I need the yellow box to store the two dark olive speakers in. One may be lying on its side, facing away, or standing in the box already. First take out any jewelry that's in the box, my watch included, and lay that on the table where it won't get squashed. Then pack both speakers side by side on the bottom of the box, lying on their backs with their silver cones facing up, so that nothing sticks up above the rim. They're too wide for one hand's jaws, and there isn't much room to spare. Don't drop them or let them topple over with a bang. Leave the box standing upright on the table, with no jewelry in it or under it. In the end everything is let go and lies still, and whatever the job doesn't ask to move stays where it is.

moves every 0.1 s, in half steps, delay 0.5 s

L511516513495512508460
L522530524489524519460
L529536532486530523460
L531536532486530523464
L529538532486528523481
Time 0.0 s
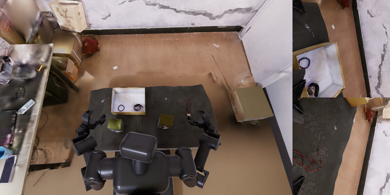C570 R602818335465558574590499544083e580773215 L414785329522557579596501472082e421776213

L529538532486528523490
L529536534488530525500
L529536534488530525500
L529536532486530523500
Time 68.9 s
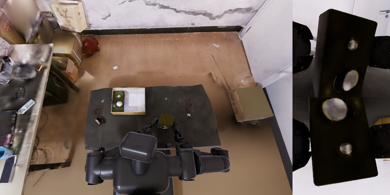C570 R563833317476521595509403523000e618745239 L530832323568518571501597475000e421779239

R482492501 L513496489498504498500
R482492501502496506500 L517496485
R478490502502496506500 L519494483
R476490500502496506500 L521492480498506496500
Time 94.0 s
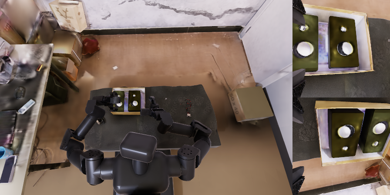C570 R508806352467575558508441581083e595755276 L447808354538590523502524403083e389754262

hold
hold
hold
hold
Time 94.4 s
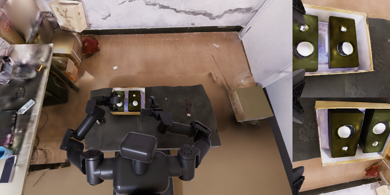C570 R508806352467575558508441581083e595755276 L447808354538590523502524403083e389754262

done
